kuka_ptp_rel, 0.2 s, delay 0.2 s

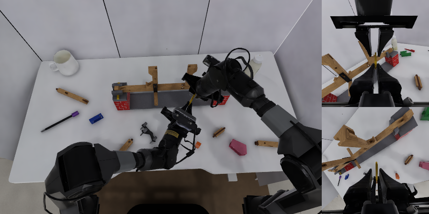R joints 34 101 -89 1 63 61, 353 -82 215, 27 20 -94, -44 -84 -30, 18. L joints -67 109 -53 -54 -55 50, 319 -58 188, 90 -40 -19, -44 -85 -30, 5. Camera -5 23 834, 44 2 -90, 1 -100 -2

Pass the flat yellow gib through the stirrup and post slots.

R: PTP_REL {A1 -2.55, A2 -5.66, A3 5.14, A4 -0.53, A5 -1.86, A6 -6.83}
R: GRIP(22.1)
L: GRIP(0.0)
